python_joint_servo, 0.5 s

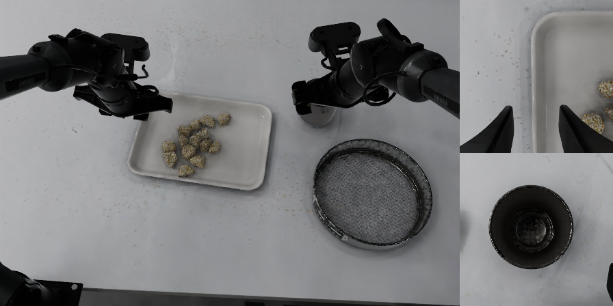R joints 22 106 -66 2 32 6, 389 -146 101, 37 8 -93, 27 -96 3, 104. L joints -17 101 -57 4 35 -23, 349 207 77, 29 -2 -96, -8 -100 -1, 35. Camera -97 -5 726, 50 4 -87, 9 -100 0
right.servo_j([0.384, 1.848, -1.152, 0.031, 0.552, 0.097])
right.gripper.move(0.104)
left.servo_j([-0.291, 1.764, -0.997, 0.075, 0.618, -0.408])
left.gripper.move(0.035)

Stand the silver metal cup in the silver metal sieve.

right.servo_j([0.372, 1.847, -1.171, 0.047, 0.509, 0.119])
right.gripper.move(0.105)
left.gripper.move(0.036)
